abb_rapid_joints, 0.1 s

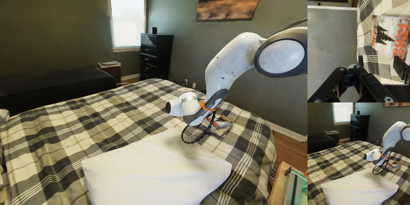R joints 2 50 -5 -99 -64 100 58, 526 -258 236, -32 -90 -31, 9 29 -95, 53. Camera 263 485 710, 64 -57 -52, -64 -77 5
MoveAbsJ [1.7,49.9,-5.0,-99.5,-64.2,99.7,58.2], vmax, fine, tool0;
g_MoveTo 53.1;

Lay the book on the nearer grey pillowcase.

MoveAbsJ [-7.3,28.2,-1.0,-113.0,-56.0,114.8,45.4], vmax, fine, tool0;
g_MoveTo 82.9;
